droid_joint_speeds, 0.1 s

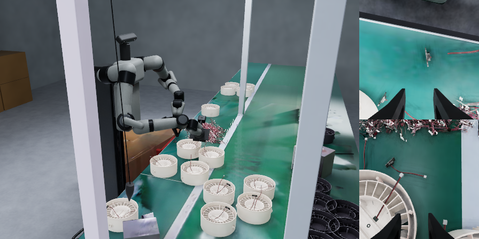R joints -11 29 -26 -107 -15 20 -77, 443 -8 97, -8 70 -71, 99 10 -2, 26. L joints -6 64 -43 -140 -61 -24 -81, 262 101 63, 1 0 -100, -18 98 -1, 26. Camera 892 -1665 845, -31 89 -34, 94 33 0

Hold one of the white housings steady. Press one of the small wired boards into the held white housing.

[0.00, 0.00, 0.00, 0.00, 0.00, 0.00, 0.00, 0.72, 0.19, 0.22, 0.01, -0.24, -0.05, 0.59, 0.03, 0.71]
